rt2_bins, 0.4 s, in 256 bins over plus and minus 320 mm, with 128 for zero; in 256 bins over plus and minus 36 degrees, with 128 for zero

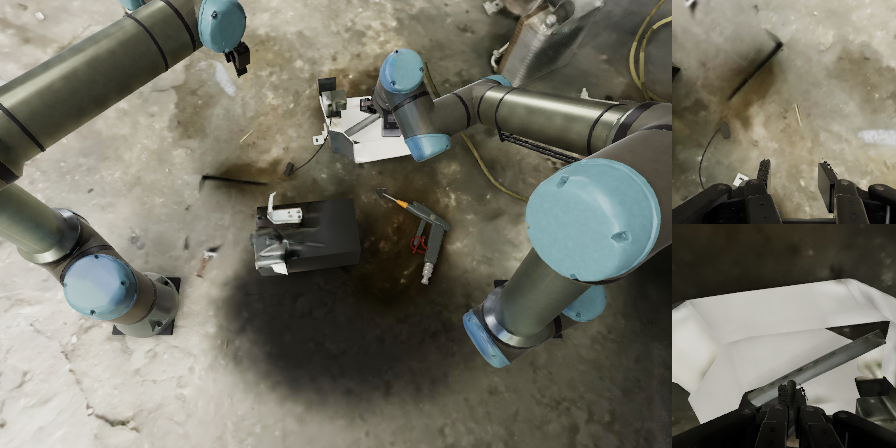R 467 -114 128, 40 1 -91, -2 100 0, 7. L 471 221 287, 0 0 -100, 80 60 0, 42. Camera -169 -2 976, 37 0 -93, 1 -100 0

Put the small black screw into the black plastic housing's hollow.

0 128 128 119 128 128 128 255 128 128 128 128 128 128 132
